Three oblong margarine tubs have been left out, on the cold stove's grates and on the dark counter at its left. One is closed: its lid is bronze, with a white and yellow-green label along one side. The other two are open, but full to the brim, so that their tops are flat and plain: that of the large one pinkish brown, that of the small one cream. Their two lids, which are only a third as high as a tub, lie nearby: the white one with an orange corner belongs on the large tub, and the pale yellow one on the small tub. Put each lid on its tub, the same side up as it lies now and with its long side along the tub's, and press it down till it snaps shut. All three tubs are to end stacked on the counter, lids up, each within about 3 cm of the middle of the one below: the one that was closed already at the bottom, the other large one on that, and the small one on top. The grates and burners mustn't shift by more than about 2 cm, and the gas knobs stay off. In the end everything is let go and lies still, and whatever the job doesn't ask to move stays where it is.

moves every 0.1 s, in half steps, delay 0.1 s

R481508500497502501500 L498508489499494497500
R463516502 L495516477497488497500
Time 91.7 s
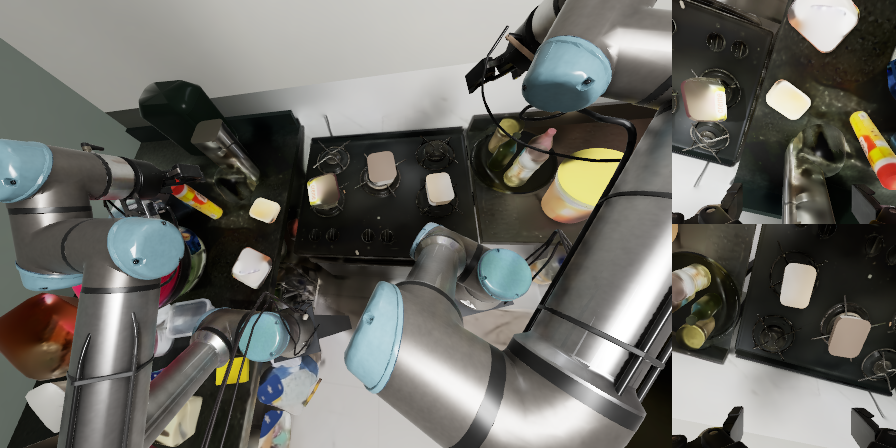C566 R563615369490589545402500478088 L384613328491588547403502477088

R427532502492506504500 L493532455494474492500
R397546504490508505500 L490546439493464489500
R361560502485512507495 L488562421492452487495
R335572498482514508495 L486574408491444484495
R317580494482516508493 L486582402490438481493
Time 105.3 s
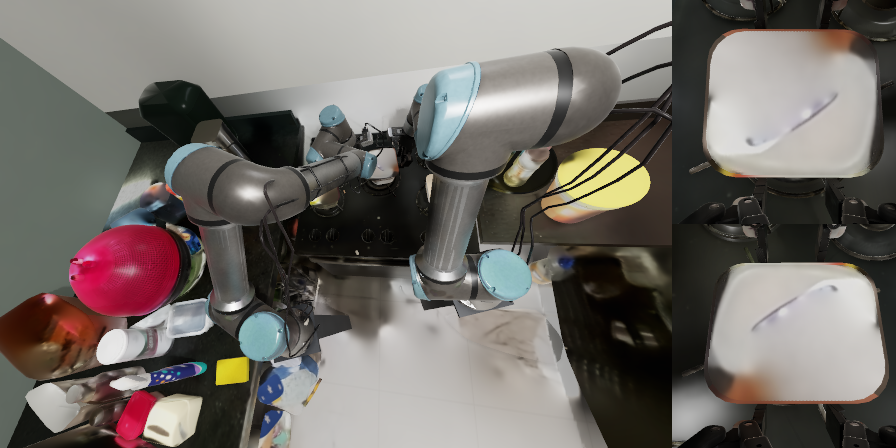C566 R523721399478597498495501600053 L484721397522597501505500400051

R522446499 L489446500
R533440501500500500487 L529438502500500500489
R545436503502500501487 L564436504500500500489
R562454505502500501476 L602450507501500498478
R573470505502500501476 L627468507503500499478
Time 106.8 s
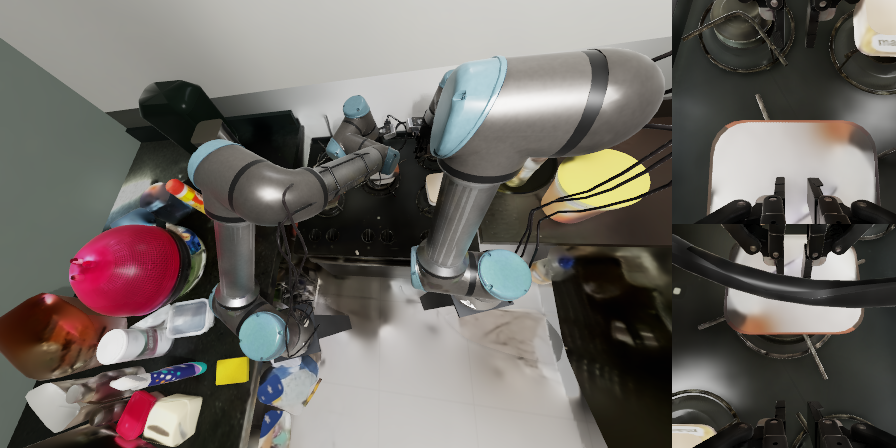C566 R538714400477597499495500600022 L506718398523597501505500400022

L503506499
L501506498
L501506498
L501506498
L501510498
L501512498
L501512498
L501512498
L499512497
L499510496
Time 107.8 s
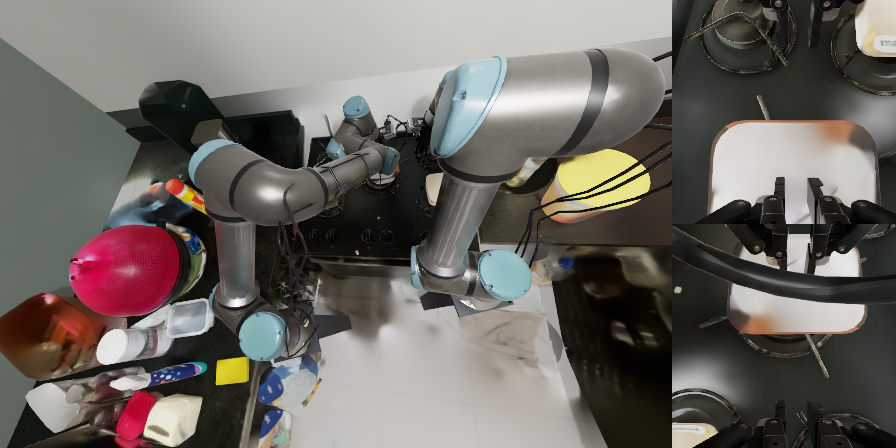C566 R539714400477597499495500600022 L506718398523597502505501400022

L499510496
L499510496
L499510496
L499510496
R497480501500498500500 L498492495
R496462501 L494472494499498502500
R470448502499480502500 L467454473498480499500
R446438502499464504500 L437438456499464497500
R409442504499442508500 L406432435502442494500
R381448506499426510500 L379436417502426494500
R357458508496414511500 L365446403503416492500
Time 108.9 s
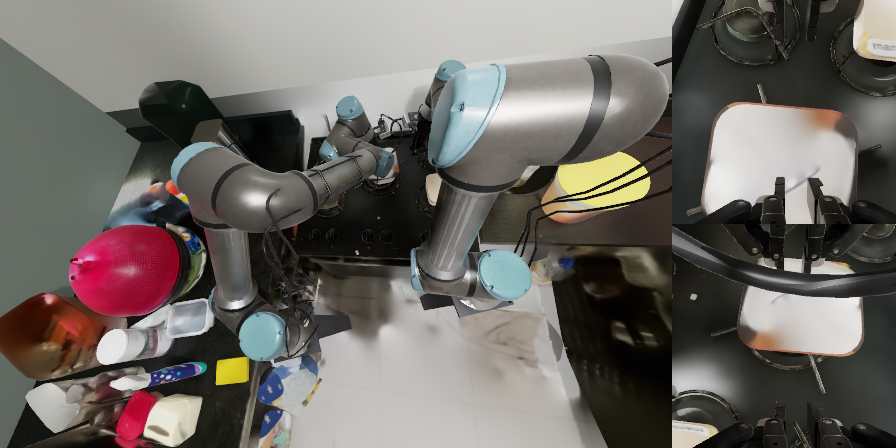C566 R529705400476597493475500597022 L496710391524597506526500403022

R342468509493408513500 L358454392503408492500
R330478507492404512500 L359462388505406491500
R321484506492404512500 L364468388505404491500
R311488505490404511500 L370474388507404492500
R304492502490402511500 L376478390506402494500
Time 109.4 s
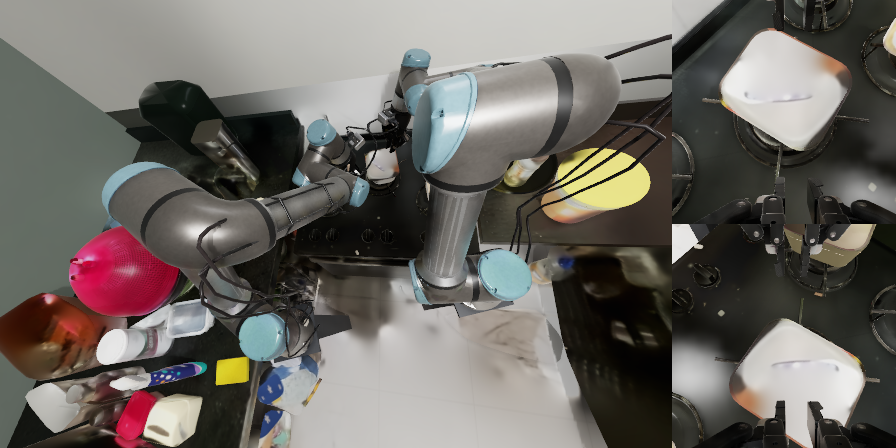C566 R504701402477595478432501573022 L475705375521596519568500427022

R296498500488402511504 L385482393508402494500
R289500495487402508500 L393484396508404494500
R287506490487404506505 L399488402510404495505
R285510485485406505505 L405492409510406497505
R287516479486408504500 L413498418510408497506
